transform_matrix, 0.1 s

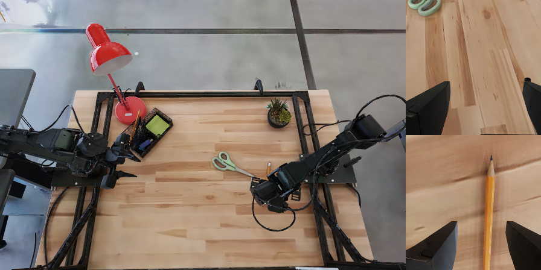R -103 -248 51, 1 -2 -100, 23 97 -1, 34. L -36 243 176, -14 -75 -65, -98 17 1, 50. Camera -305 23 1026, 42 -2 -91, -2 -100 1
right matrix: -0.973 0.230 0.010 -0.103 0.230 0.973 -0.016 -0.248 -0.014 -0.014 -1.000 0.051; gripper: 0.034
left matrix: -0.108 -0.985 -0.135 -0.036 -0.639 0.173 -0.749 0.243 0.761 0.005 -0.648 0.176; gripper: 0.050

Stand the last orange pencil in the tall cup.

right matrix: -0.975 0.223 0.008 -0.103 0.223 0.975 -0.018 -0.246 -0.012 -0.016 -1.000 0.047
left gripper: 0.051
